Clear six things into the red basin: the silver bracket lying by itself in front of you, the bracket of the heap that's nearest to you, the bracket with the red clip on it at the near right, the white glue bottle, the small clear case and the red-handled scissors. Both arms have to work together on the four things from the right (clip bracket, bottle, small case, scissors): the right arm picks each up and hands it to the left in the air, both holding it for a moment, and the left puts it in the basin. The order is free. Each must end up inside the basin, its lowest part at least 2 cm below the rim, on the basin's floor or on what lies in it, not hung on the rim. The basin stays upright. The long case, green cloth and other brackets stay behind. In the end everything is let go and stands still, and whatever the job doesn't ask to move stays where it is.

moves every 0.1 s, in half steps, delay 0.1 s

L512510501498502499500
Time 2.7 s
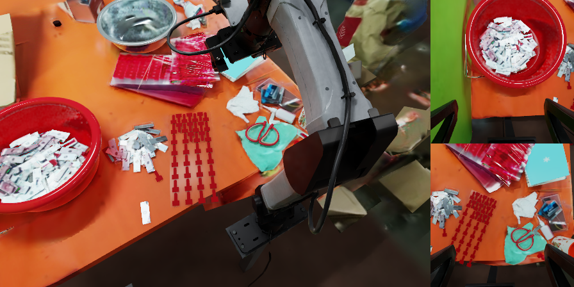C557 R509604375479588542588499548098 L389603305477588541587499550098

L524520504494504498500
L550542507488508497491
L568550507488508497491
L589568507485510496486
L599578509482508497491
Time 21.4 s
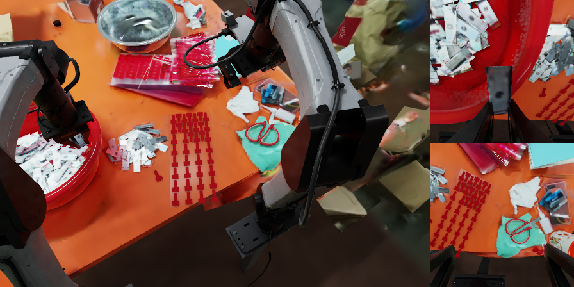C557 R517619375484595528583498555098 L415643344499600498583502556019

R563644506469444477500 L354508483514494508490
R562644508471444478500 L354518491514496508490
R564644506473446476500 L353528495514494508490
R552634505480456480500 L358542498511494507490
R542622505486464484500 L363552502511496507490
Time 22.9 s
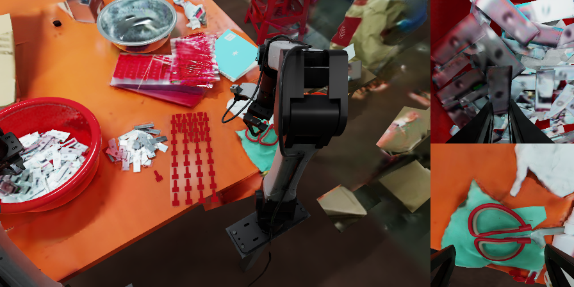C557 R533664377497600499554502584098 L369664338495600505573500569019

R501502490 L499492504
R500500494 L501492504
L501492504
L499492504
L499492502
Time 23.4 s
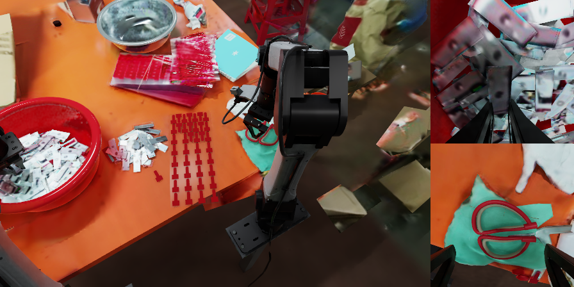C557 R533665376497600497554504584098 L369664338495600505574501567019

L499492502
L499492502
L499492502
L499494502
L499494502
L499494502
L499494502
L498494501
R497506503 L499494502501498502516
R496514507 L498494501501498502516
R496532509 L498494501501498502514
R495546513502502499500 L499494502
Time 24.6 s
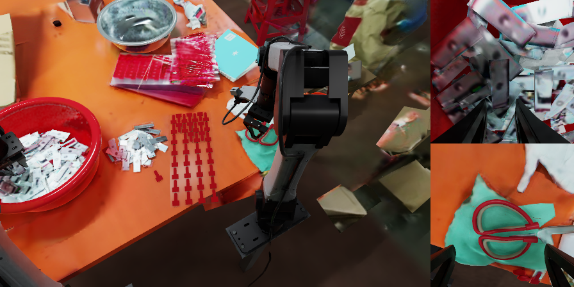C557 R533666375497600496554505584098 L369664339495600505575500567034

R495550511 L500494500
R496544514 L500496500
R497534518
R497528518
R496518515 L502504499
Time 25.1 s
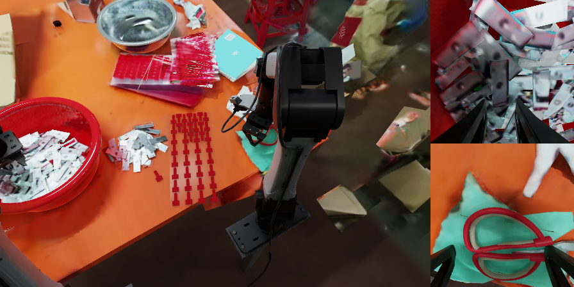C557 R533674375497600495555506583098 L369662339494600506574500567034

R496512514 L502504499
R497508512 L502504499
R497506510 L502504499
R496506507 L501504498
R497506505 L501504498
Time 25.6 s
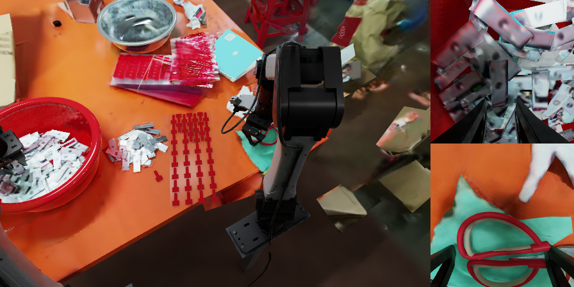C557 R533675376497600497555504583098 L369662339494600507574500567034

R497506505 L501504498
R499504504 L501504498
R499502502 L501504498
L501504498
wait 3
R499502502499500502464
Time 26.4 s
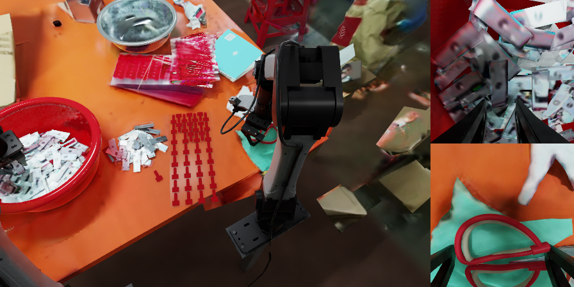C557 R533675376498600497556504583098 L369662339494600507574500567034

R499502502499500502464
R498502493496500501480
R498502493496500501483
R498500493498500501483
R498500493498500501483
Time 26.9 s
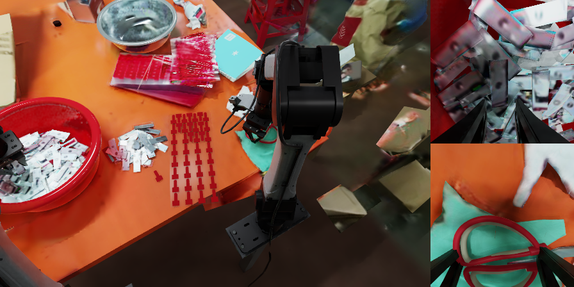C557 R533675377498600498556502583080 L369662339494600506574500567034

R500488494 L501490498
R500474494 L501478498
R495442495497498503490 L501444498
R491410496 L499412502
R454388494501482513490 L523380508507502496500
R419380487505468522490 L550372505511502488500
R381394471504452534490 L603396502519502476500
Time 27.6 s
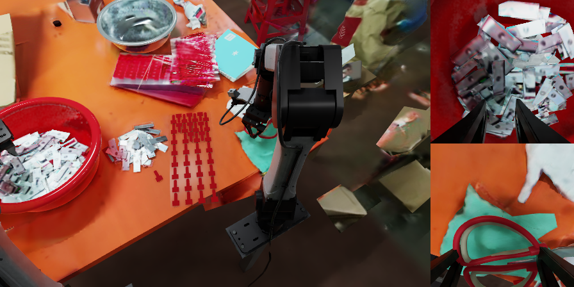C557 R532669377496600494555507584080 L368653341493599509574500567034

R364410461500446539490 L640412503527502468500
R358422459499444543490 L662430511534502463500
R355424462501444546490 L666442520539500461500
R356422467504444549490 L661452531542500459500
R354422466503444550490 L655454540545498460500
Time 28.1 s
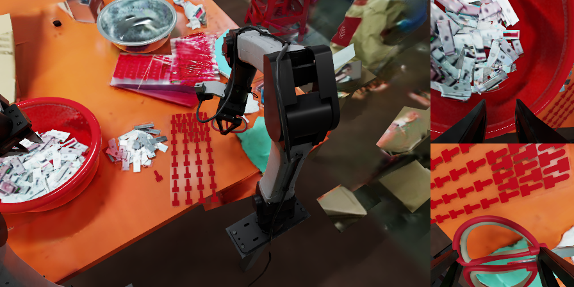C557 R503654370476596486517518597080 L396637341511597523574477563034

R354424466502444550490 L651450545547498461505
R352428466500442549490 L651446547549496461505
R354430466500444549490 L648440551551496462500
R356428465500444549490 L646438550552496460500
R374432467499450545490 L628440550547496463500
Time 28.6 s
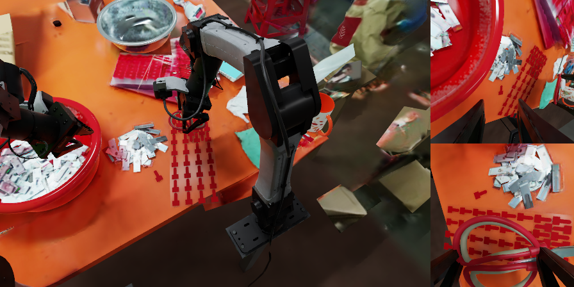C557 R475645364459587472475518595080 L427632344531585543567448554038

R392436472500456541490 L607442548544496466500
R419446477499468535490 L577446547536494474500
R439450480499474529490 L558452540530496479500
R462458486501484521490 L533456533524496486500
R479464493500490516490 L516464525519498490500
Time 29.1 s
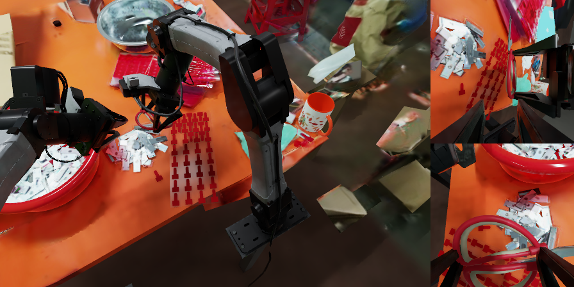C557 R457639360452578460450513586080 L445628348542571557557431545038

R489470493501496513490 L508470518516498494500
R493472496501498511490 L505474514514500495500
R492474500504498509490 L506476510511502497500
R494474500504498509490 L506476510511502497500
R494474500504498509490 L506478508509502498500
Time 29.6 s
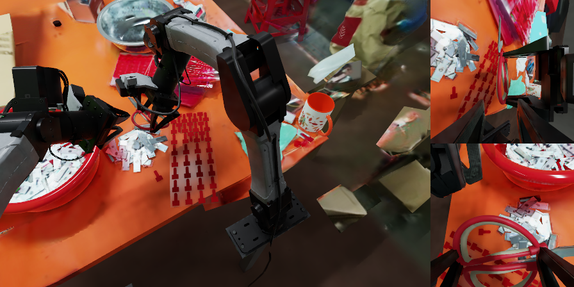C557 R455638360451576458448513584080 L446627350542568560554428543038

R496480499502500507490 L505482505507502498500
R499486498 L503488503
R500488500 L501494502
R502490501 L499496502
R502490501 L499496502
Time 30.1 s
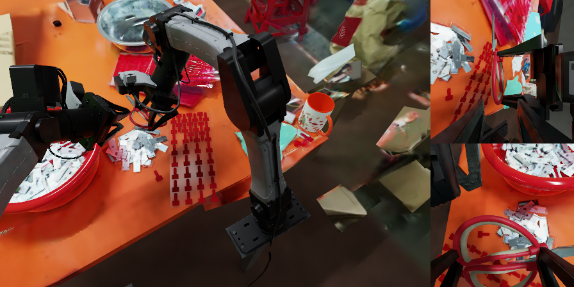C557 R454637360449575458447511584080 L447625351544565562553426540038

R502492501 L498496501
R500494500 L498496501
L498496501
hold
hold
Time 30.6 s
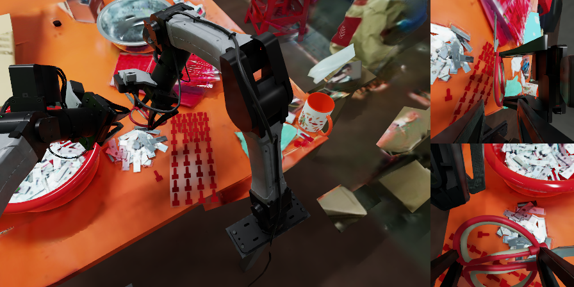C557 R455635359448575459447510584080 L447624351544565562553425540038

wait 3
L506514508
L511522515
L519540530
L526558544
L523564545
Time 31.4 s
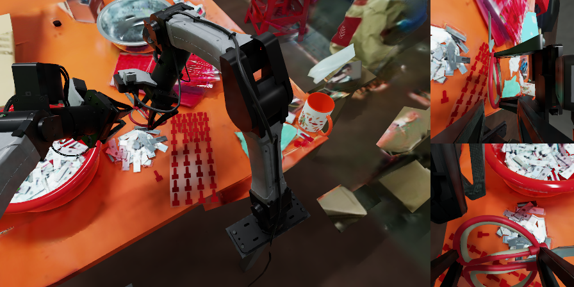C557 R455635359448575459447510584080 L449624353545563563553424538038

L515564539495496503500
L504546526497496503500
L498534516499496504500
L496530507497496503500
L497532505495496503500
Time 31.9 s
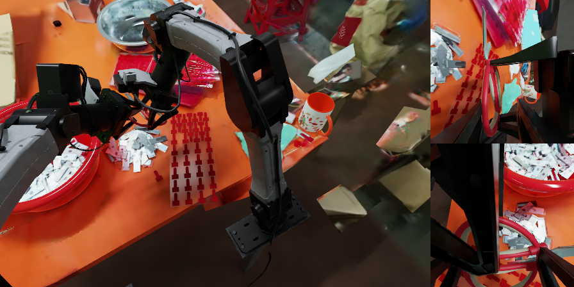C557 R455635359448575459447510584080 L452629358546563563554424537038

L496534501493496502462
L498534501493496502462
R499504498 L503520503498500499483
R497504495 L505514503500500500493
R497504495 L506512502498500499493
